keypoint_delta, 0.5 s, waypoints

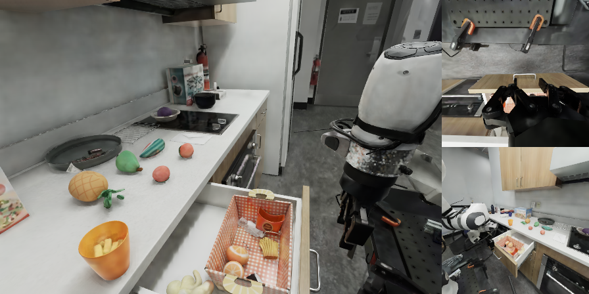R 237 362 321, -5 100 5, -37 3 -93, 61. Camera 577, -2 44 90, 100 4 0

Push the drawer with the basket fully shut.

R508579499498502493500499501
